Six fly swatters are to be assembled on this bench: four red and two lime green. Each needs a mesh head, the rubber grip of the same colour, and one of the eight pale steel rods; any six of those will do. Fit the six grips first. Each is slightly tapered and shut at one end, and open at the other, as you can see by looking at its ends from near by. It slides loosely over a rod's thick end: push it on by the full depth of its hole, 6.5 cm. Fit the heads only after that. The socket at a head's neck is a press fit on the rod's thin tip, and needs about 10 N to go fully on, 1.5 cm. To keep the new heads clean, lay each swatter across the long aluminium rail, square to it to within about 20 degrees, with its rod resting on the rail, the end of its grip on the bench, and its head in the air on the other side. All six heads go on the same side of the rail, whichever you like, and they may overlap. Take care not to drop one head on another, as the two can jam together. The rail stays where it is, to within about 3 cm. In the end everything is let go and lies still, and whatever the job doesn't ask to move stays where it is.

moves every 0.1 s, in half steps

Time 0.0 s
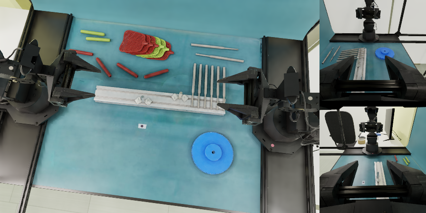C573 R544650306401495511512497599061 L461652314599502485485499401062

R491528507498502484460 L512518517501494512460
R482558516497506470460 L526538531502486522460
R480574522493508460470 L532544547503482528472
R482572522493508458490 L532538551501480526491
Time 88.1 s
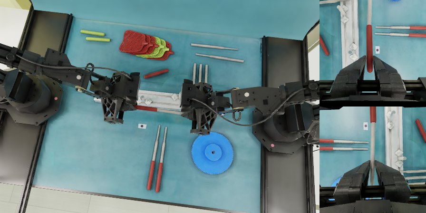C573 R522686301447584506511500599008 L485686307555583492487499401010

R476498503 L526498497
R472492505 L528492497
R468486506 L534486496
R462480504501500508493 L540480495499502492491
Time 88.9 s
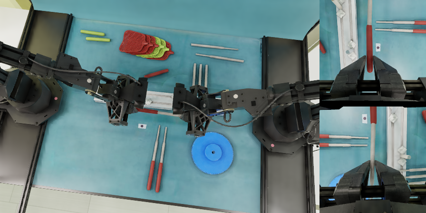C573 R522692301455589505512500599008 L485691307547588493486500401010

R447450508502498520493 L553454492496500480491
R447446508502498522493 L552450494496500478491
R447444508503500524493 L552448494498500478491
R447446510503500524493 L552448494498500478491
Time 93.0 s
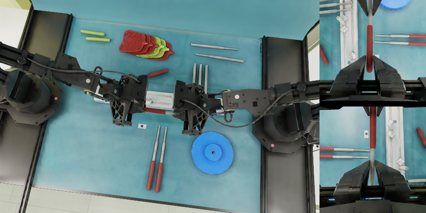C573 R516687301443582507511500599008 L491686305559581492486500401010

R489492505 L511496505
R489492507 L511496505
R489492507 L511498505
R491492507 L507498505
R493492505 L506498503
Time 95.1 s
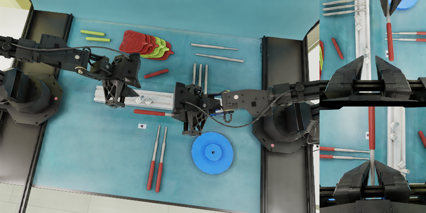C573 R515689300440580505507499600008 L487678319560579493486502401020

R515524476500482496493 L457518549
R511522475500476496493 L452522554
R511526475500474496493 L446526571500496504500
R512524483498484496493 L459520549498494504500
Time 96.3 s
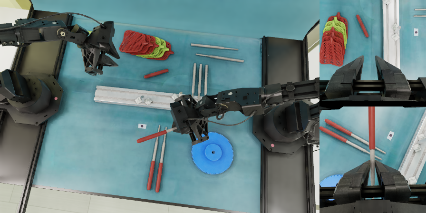C573 R516696290444581482465497594008 L468683348560580497488506401020

R502514482496484496493 L460524541494496505500
R499512478498478496493 L455526545
R499514476498474496493 L445528561496496504500
R500510482498482498493 L460524537494494505500
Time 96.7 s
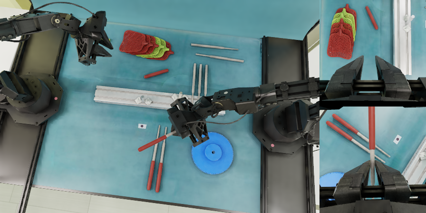C573 R515698287448582475452497588008 L462685357560580499489507401020

R502512482498482498493 L462526535494496505500
R499512478498478498493 L458530541494500505500
R499514474498474496493 L446534556494496505500
R502510482498482496493 L460528537492496503500
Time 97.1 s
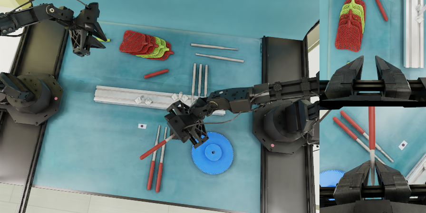C573 R514699284452582469441496581008 L456687367560580501490509401020

R502510482498482498493 L461528533492496503500
R500510480498478498493 L460530539492498503500
R499514476498474498493 L450530554492498503500
R502508482498482498493 L466522534492498503500
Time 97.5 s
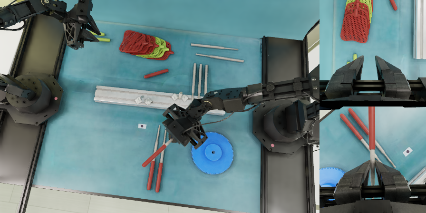C573 R514701282456582463431496572008 L449691375559581501490508401020

R504510481498482498493 L468518538494496501500
R501512478498476498493 L467522544
R501514476498472498493 L456526559
R502510482498482496493 L470516540
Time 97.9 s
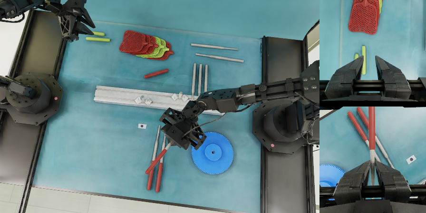C573 R513703279462582458422495562008 L443694385559581502491509401020

R504510481498482496493 L473528531496498500500
R503514477498476498493 L474542535
R503516475498470498493 L467554544496498498500
R503516473498470498493 L474566533498494498500
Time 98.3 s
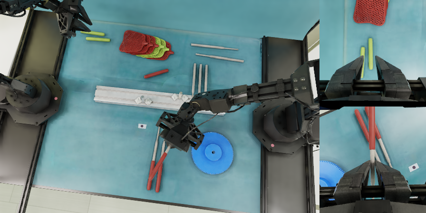C573 R513706277468583454414495550008 L438701392559581503490510401020

R503516473498470498493 L484576516498494498500
R503516473498470498493 L492586501496496498500
R506510481498480498493 L495562489492496499500
R507516477498474498493 L496534486492496499500
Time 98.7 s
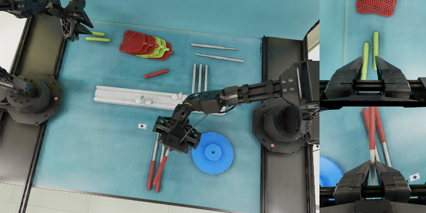C573 R512709275475583450407494537008 L437711396558581506492513401020

R505522473500464500493 L496516482492498499500
R507534471498464496493 L496512480492500499500
R507536473497470492493 L496510480492500499500
R509534477497476492493 L496510480492500499500
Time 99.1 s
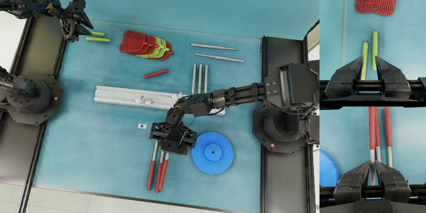C573 R512715273485583446402496520008 L437712395559581505492511401020

R510520479497484494493 L498508486494500499500
R510516483497492494493 L499504490
R508514485497494494493 L499502494
R509514487495496494493
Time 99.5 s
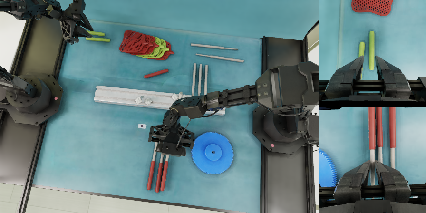C573 R512719272490584446401498516008 L436713393559581503493509401020

R509514487495496494493
R511512487495496494493
R509512487497496494493
R509508487497496494493
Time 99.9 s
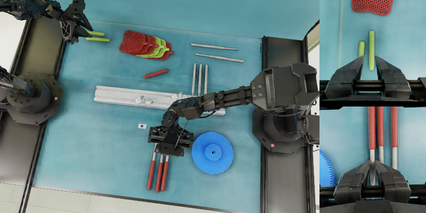C573 R512722272492584446401500515008 L436713393559581503493509401020

R511502487496496496493
R511498487
R511496487
R511496487
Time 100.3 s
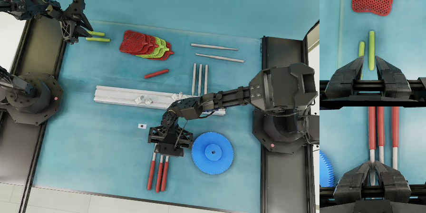C573 R512722272492584446401500515008 L436713393559581503493509401020

R511494487
R509496489
R507498493
R506498495
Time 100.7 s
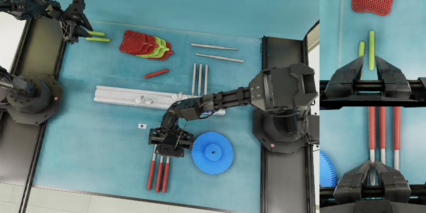C573 R512722271493583444401501514008 L436713393559581503493509401020

R504500500
hold
hold
hold
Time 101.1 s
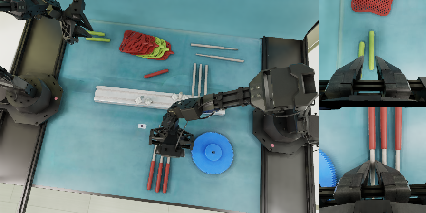C573 R513722271494583444401502514008 L436713393559581503493509401020

hold
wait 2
R500496500500502500514
R500496500500502500511
R500498500502500500508
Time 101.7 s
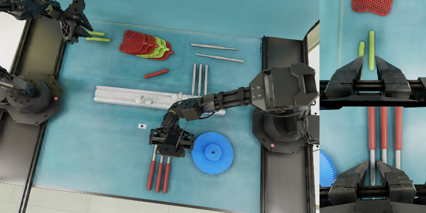C573 R513722271494583444401502514018 L436713393559581503493509401020

hold
R498498500
hold
R498490500500500502500
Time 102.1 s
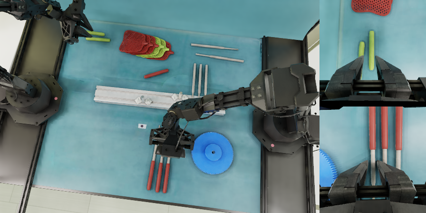C573 R513722271494583445401502513018 L436713393559581503493509401020

R498482500500500504500
R498472500501500506500
R500466500501500508500
R502446500500510504500
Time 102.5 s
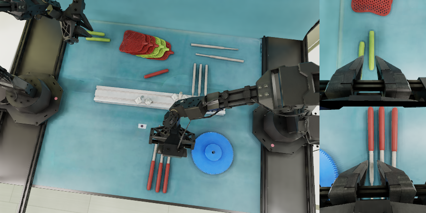C573 R512716271490583445401498515018 L436713393559581503493509401020

R502430500500520502500
R502432502502530500500
R502444504502536498500
R505456507502542498500
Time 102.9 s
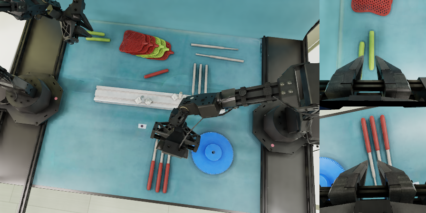C573 R512704271480583449406498534018 L436713393559581503493509401020

R506458513502542498500
R508462521502542498500
R513466527504542498500
R516472532504544498500
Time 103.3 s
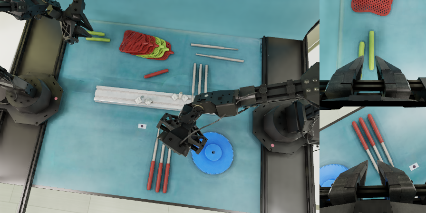C573 R514697275468584457419499559018 L436713393559581503493509401020

R516476536504542498500
R519486540502542498500
R519492546502544498500
R520498548502544496500
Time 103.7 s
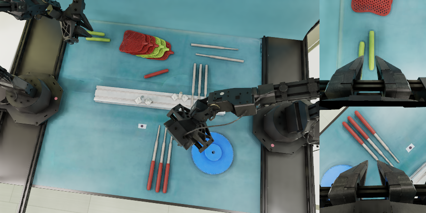C573 R518693280459585467438500578018 L436713393559581503493509401020

R520502552502544496500
R520506554504544496500
R519506556504544498500
R518508554502544498500
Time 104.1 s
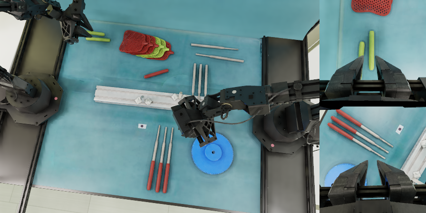C573 R522692288454586480462501592018 L436713393559581503493509401020

R520508556502544498500
R520508556502544496500
R520510554504544496500
R520510554504544496500
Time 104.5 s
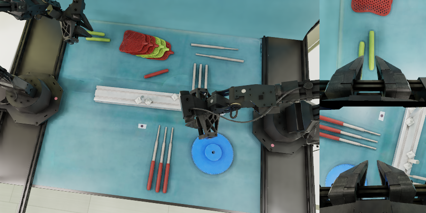C573 R526692296452587493490502599018 L436713393559581503493509401020

R520510554502542496500
R520510554502542496500
R520510556502544496500
R522510556502544496500
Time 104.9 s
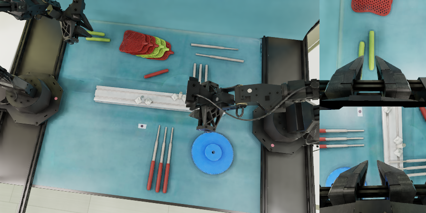C573 R530692305453588506518503598018 L436713393559581503493509401020

R522510554502542496500
R522510556502542496500
R522510556501542494500
R522508554501542494500
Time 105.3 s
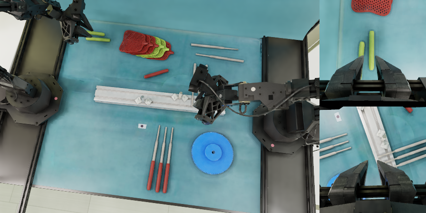C573 R534692313457589517545504589018 L436713393559581503493509401020

R522510554501544494500
R522508554502544496500
R522508556502542496500
R522508556500542496500
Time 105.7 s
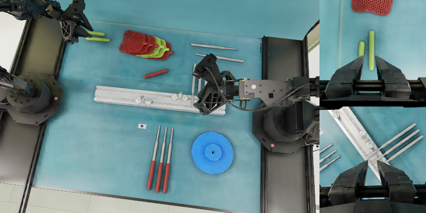C573 R539692321465590527568504573018 L436713393559581503493509401020

R524508554500544496500
R522510554500544496500
R520510554500542496500
R518514554500542496500
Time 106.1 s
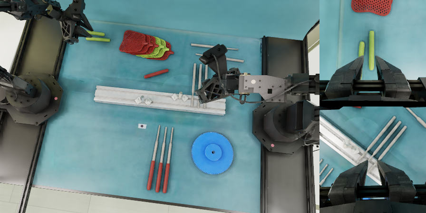C573 R544693328474590534586505552018 L436713393559581503493509401020

R516516555500544498500
R514524551500544496500
R514528549500544496500
R511536543502542496500
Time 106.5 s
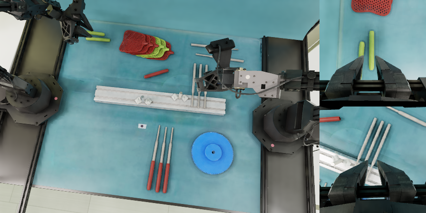C573 R548696335485591538597506525018 L436713393559581503493509401020

R509542539502542498500
R504548532500542498500
R503550524500538498500
R498536518502524498500
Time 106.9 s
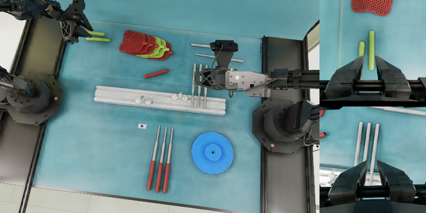C573 R550703339494591540600507499018 L436713393559581503493509401020

R496530515502514496500
R495530513502510496500
R495530511502508498500
R493526511502506498500
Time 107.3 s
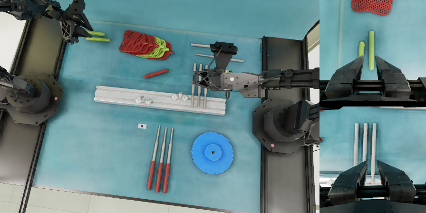C573 R550707340497591541599507491018 L436713393559581503493509401020

R497526508502506496500
R499526508502506496500
R499526508502506496500
R499524506
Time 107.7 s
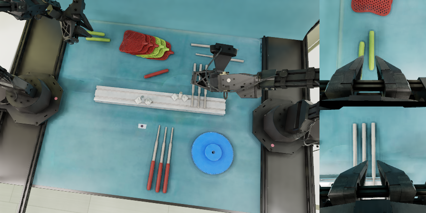C573 R550710340499591541599508486018 L436713393559581503493509401020

R499520506
R501516506
R501512506
R501512506
R501512506
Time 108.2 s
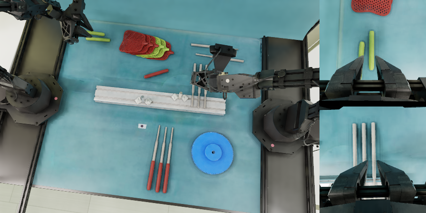C573 R550711340499591541599507486018 L436713393559581503493509401020

R501512506
R500506504
R498502504
hold
